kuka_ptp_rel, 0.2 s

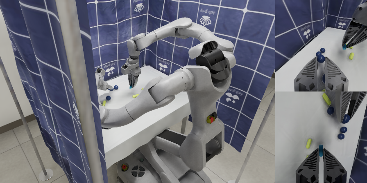R joints 34 -18 -108 -94 37 -65 54, 540 -35 65, 15 -5 -99, 99 9 14, 16. L joints 36 48 27 -98 -23 46 -55, 621 112 67, 36 -66 -66, -88 -48 0, 32. Camera -465 763 889, 63 -53 -56, -65 -76 0

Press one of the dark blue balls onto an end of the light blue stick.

R: PTP_REL {A1 1.13, A2 0.45, A3 -0.46, A4 -2.96, A5 0.36, A6 2.23, A7 -2.35}
R: GRIP(0.6)
L: PTP_REL {A1 2.33, A2 3.25, A3 -1.12, A4 -2.65, A5 -0.89, A6 -3.03, A7 -3.23}
L: GRIP(21.9)
